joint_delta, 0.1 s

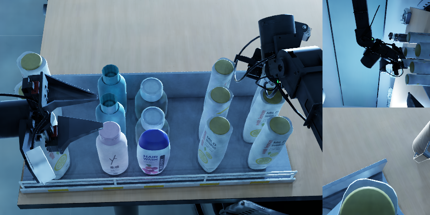R joints 8 116 109 -47 20 25, 526 -281 173, 56 -26 -79, -40 -92 2, 38. L joints -10 86 62 24 77 91, 329 83 326, 8 -100 2, 0 -2 -100, 84. Camera 5 1 872, 52 -4 -85, -1 -100 4

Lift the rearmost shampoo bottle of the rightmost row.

R500494496505498496462 L500500500500500500501
